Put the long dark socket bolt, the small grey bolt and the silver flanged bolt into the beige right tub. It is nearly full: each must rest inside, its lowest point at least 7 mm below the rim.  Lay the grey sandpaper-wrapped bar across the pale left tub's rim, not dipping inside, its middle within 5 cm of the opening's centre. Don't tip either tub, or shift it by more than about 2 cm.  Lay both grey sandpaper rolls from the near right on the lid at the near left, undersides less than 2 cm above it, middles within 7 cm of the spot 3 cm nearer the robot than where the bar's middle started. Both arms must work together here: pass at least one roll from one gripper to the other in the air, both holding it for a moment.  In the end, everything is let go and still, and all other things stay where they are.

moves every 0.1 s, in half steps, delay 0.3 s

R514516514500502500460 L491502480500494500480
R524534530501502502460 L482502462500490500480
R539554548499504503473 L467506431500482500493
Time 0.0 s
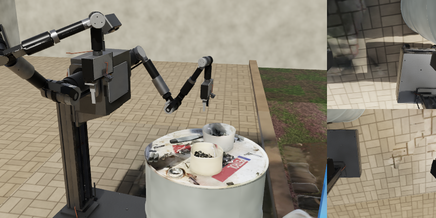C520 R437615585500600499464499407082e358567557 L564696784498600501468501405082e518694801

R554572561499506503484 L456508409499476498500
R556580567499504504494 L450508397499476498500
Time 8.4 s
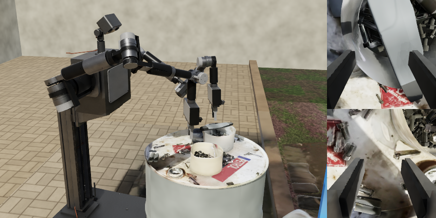C520 R528685654500600500516500401031e466579599 L565680700506599489497490401044e539653780

R408558580500474500500 L490502542486574486500e497542567
R412556574499474503500 L488502538484574486500
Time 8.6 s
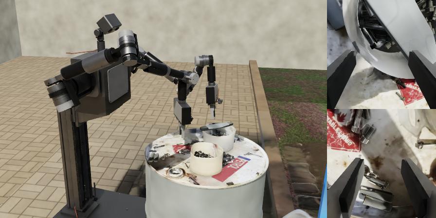C520 R518689663501600500525500403031e465577601 L564680704507598481468484406044e541657789

R415554571499474503500 L489500540484572486500
R438540552500482500500 L490500542484572486500
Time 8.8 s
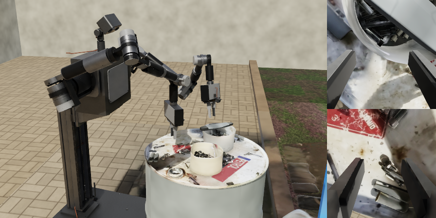C520 R509695671501600500534500406031e467577605 L563680708506596474442482420044e541661797

R459526534500488500500 L492500541484572486500
R482512515e511522502 L491500539484572486500
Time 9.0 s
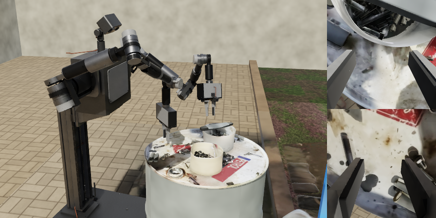C520 R500701679501600500543500410031e469578610 L561680712502594467421481442044e541664804

R495504504e509524488 L489500540484574486500
L489500540484574486500e491512535
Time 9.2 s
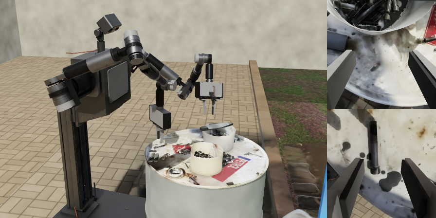C520 R493704685500600500549500413031e470580614 L560680716497592461407483467044e541665812

L489500540484572486500e492510524
L490500531488558490500
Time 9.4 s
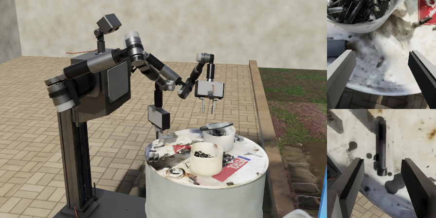C520 R492706686501600500550500414031e471581615 L558680720490590457401487496044e540666817

L496500525491544493500
Re505514490 L498500511494522496500
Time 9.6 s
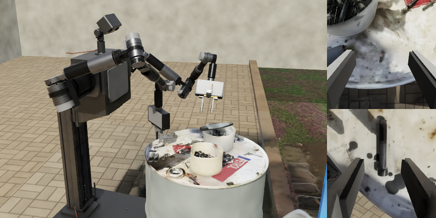C520 R492706686501600500550500414031e472582614 L557680724482588456404494526044e540667821

Re505514490 L501500504
hold
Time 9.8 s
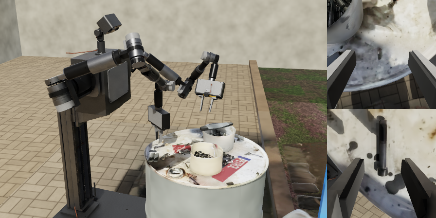C520 R492706686501600500550500414031e472583614 L556680727476587456411498545044e540667823

hold
hold
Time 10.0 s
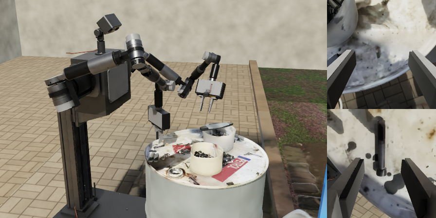C520 R493706686501600500550500413031e472583613 L556680728475586457413500550044e540667823

hold
R500516500
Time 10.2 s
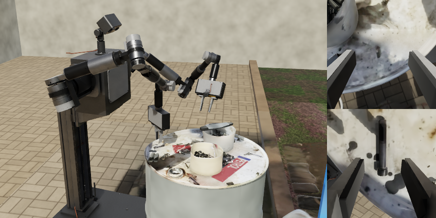C520 R492706686500600500550500413031e472584613 L556680728475586457413500550044e540667823

R498532501500498500500
R497538499
R497536499
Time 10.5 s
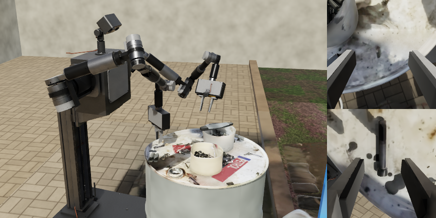C520 R492706686501600500550500413031e472584613 L556680728475586457413500550044e540667823

R497528499e512536493
R498518501e511536490
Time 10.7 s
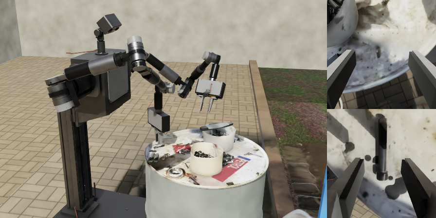C520 R492710686501600500551500414031e473586613 L556680728475586457413500550044e540667823

R499510503500500500469
R500504500500500500469
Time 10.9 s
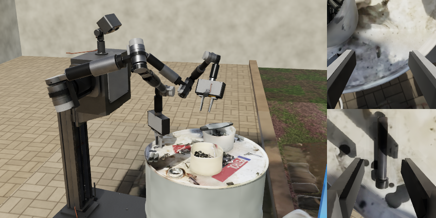C520 R492713686501600500551500414031e474589613 L556680728475586457413500550044e540667823

R500500500500500500492
R500500500500500500493
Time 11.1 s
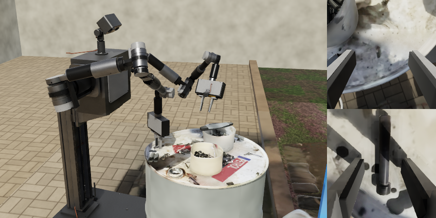C520 R492715686501600500551500414019e475592613 L556680728475586457413500550044e540667823

R500500500500500500493e502510495
Re502510495
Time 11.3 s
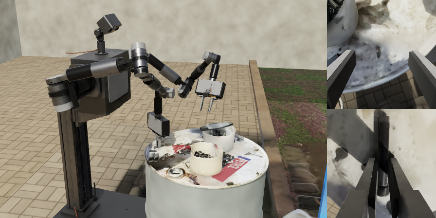C520 R492715686501600500551500414007e475592612 L556680728475586457413500550044e540667823

hold
hold
hold
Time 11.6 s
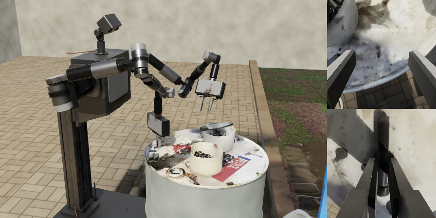C520 R492715686501600500551499414007e475593612 L556680728475586457413500550044e540667823

R505478496
R509458490
R538446465
R561444440
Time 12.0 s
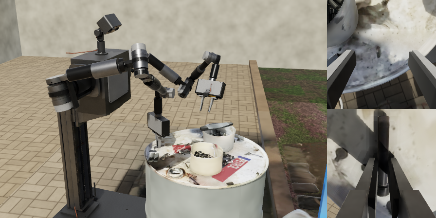C520 R492714686501600500551499414007e475593612 L556680728475586457413500550044e540667823

R573440427
R575438424
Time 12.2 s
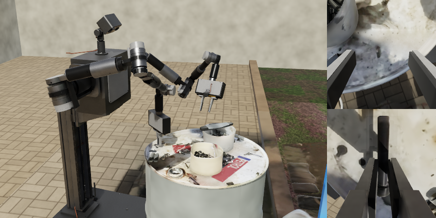C520 R494710684500600500551500414007e474591609 L556680728475586457413500550044e540667823

R577438425
R577440425
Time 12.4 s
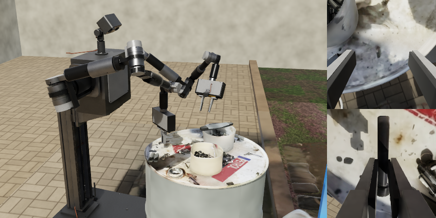C520 R500704677500600499552499414007e471589603 L556680728475586457413500550044e540667823

R578444423
R580448420
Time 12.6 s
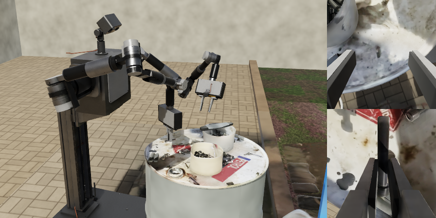C520 R508697669500600499552499414007e469587598 L556680728475586457413500550044e540667823

R581462418500504500493
R584474414
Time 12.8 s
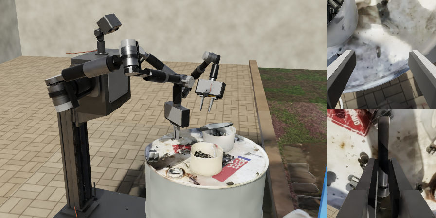C520 R516691660500600499552499414007e466586594 L556680728475586457413500550044e540667823

R584488414
R584498414
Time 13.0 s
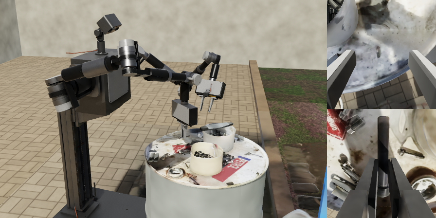C520 R525686652501600499551499414007e465587591 L556680728475586457413500550044e540667823

R568522429
R552542443
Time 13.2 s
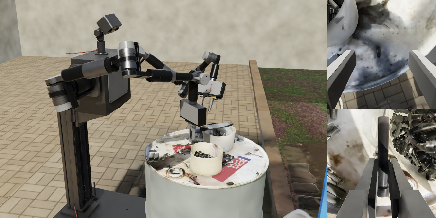C520 R534683642501600499551499414007e466588590 L556680728475586457413500550044e540667823

R525552474
R506554494
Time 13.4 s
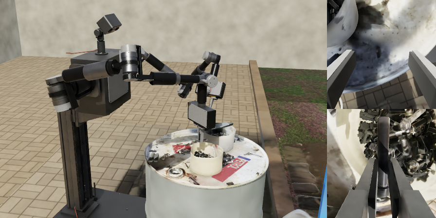C520 R543683633501600500550499413007e467592590 L556680728475586457413500550044e540667823

R498542501
R497528499
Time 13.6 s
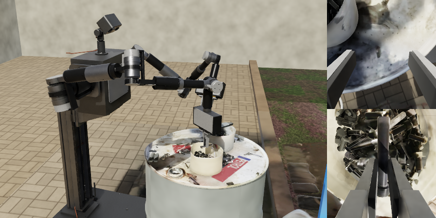C520 R547688628501600500550499413007e468596590 L556680728475586457413500550044e540667823

R497512499
R497504499
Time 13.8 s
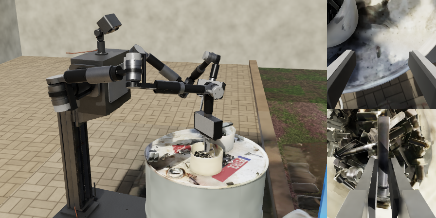C520 R548693628500600500550500413007e469599590 L556680728475586457413500550044e540667823

hold
hold
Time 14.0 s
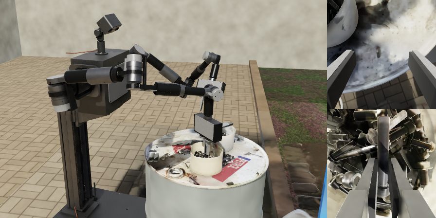C520 R548695628500600500550500413007e470600590 L556680728475586457413500550044e540667823

hold
R500500500500500500515
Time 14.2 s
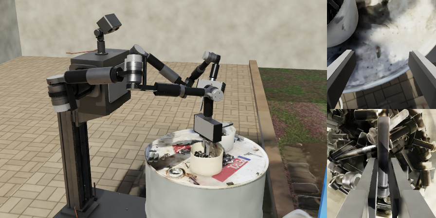C520 R547696628500600500550500413007e470600590 L556680728475586457413500550044e540667823

R500500500500500500515
R500476500500500500505
R500452500
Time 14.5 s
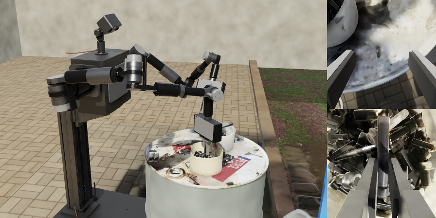C520 R547696628500600500550499413012e470600590 L556680728475586457413500550044e540667823

R488438532500502500506
R476438564500502500506
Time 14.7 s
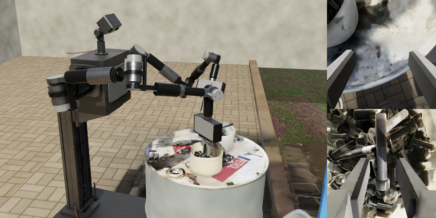C520 R547695628500600499550499413021e470600590 L556680728475586457413500550044e540667823

R463464592
R454490608499502498500
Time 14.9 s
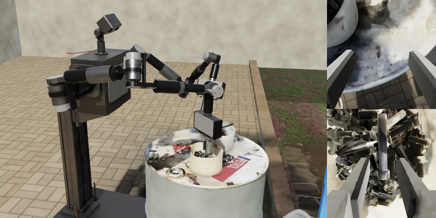C520 R547690629500600499549499413023e469597591 L556680728475586457413500550044e540667823

R450510614
R454518613
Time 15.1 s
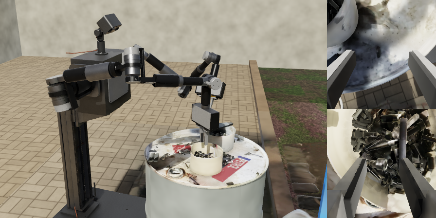C520 R544684637500600499548500412027e469593593 L556680728475586457413500550044e540667823

R452534609500500500500
R453546606
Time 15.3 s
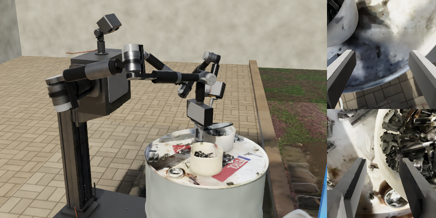C520 R538684648500600499547499412027e469591596 L556680728475586457413500550044e540667823

R455554604500502500500
R456560601
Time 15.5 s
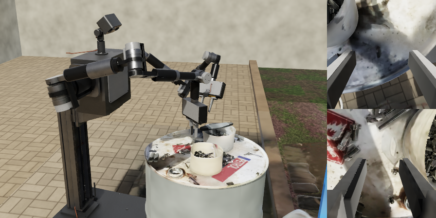C520 R534687660501600499547499412027e471590601 L556680728475586457413500550044e540667823

R457558592
R459554587501500502500
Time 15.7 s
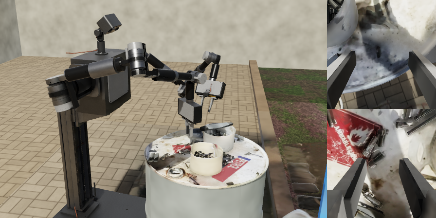C520 R529691672501600500546499411027e473592607 L556680728475586457413500550044e540667823

R470538564
R481524541
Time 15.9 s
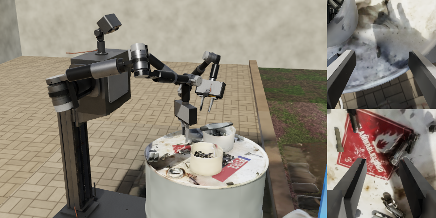C520 R525698682501600500545499411027e476594613 L556680728475586457413500550044e540667823

R492512520e505520509
R498504505e503516497
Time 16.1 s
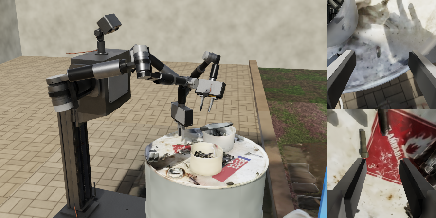C520 R521703691500600500545500411027e478597619 L556680728475586457413500550044e540667823

hold
hold
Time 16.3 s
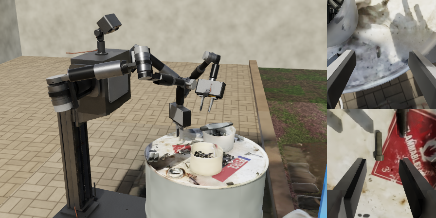C520 R519705694500600500545500411027e478598621 L556680728475586457413500550044e540667823

hold
R503516501
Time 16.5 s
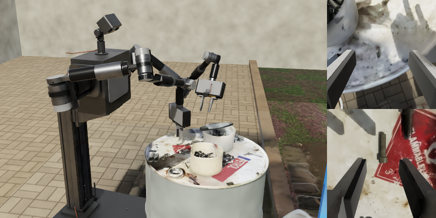C520 R519705695500600500545500411027e479600621 L556680728475586457413500550044e540667823

R503534503
R501540502
R499538503
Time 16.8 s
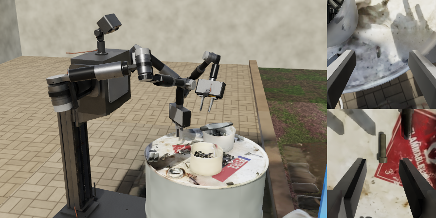C520 R519706695500600500545500411027e479600621 L556680728475586457413500550044e540667823

R498526501e507536495
R498518501e505536492
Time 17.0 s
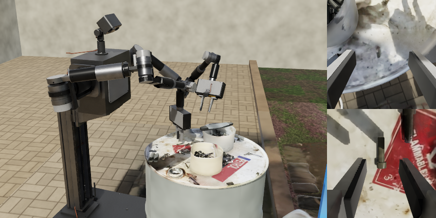C520 R520710695500600500545500411027e479603622 L556680728475586457413500550044e540667823

R499510503500498500472
R500504500500498500472
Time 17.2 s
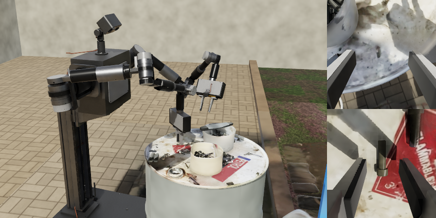C520 R520713695500600500545500411027e480606622 L556680728475586457413500550044e540667823

R500500500500500500494
R500500500500500500494
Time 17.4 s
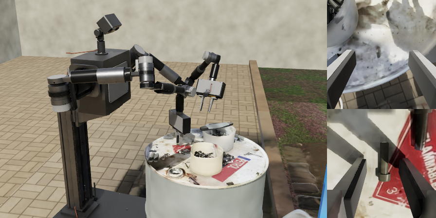C520 R519715695500600500546500411016e480609621 L556680728475586457413500550044e540667823

R500500500500500500494e501510497
Re501510496
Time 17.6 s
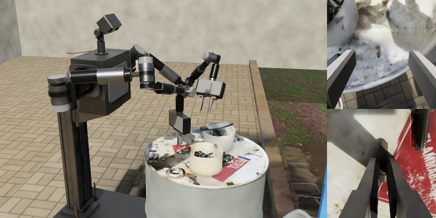C520 R519715695500600500546499411005e481609621 L556680728475586457413500550044e540667823

hold
hold
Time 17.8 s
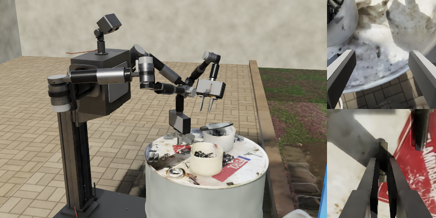C520 R519715695501600500546499411005e481609621 L556680728475586457413500550044e540667823

hold
R501474497
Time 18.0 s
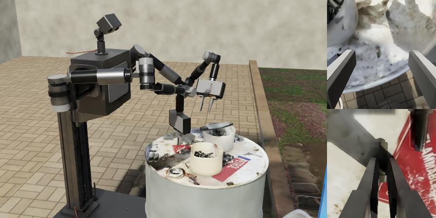C520 R520715695501600500546499411005e481610621 L556680728475586457413500550044e540667823

R502448495
R512414481500508500494
R518390468500514500494
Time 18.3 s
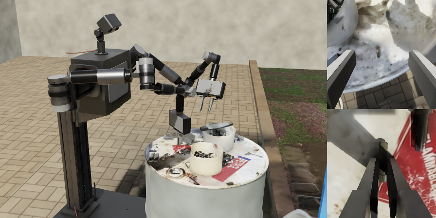C520 R520714695500600500546499411005e480609621 L556680728475586457413500550044e540667823

R532386448501516497494
R537394431501514497494
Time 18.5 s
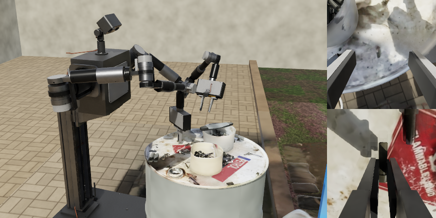C520 R520708694500600500545500411005e480606619 L556680728475586457413500550044e540667823

R547432406499514498494e480478439
R558464390499516498494e484498438
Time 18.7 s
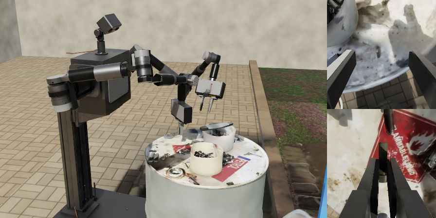C520 R522696690500600500540500408005e478599616 L556680728475586457413500550044e540667823

R559488381500516500494
R559496381500516500494
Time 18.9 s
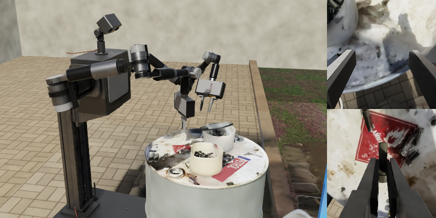C520 R526686682500600500535500406005e475595610 L556680728475586457413500550044e540667823

R556500380500516500495
R556502380500516500494
